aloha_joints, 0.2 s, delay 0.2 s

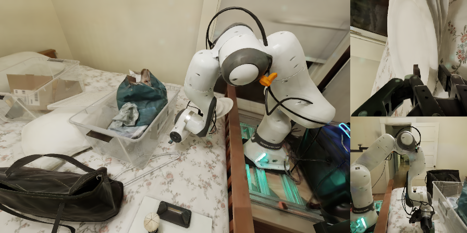R joints 25 47 -22 -132 -63 121 59, 361 -220 56, -20 -93 -30, -30 35 -89, 32. Camera 341 569 692, 16 -75 -64, -96 -26 7
[0.445, 0.821, -0.389, -2.295, -1.106, 2.112, 1.028, 0.36]

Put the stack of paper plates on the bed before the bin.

[0.425, 0.855, -0.407, -2.280, -1.131, 2.133, 1.046, 0.36]
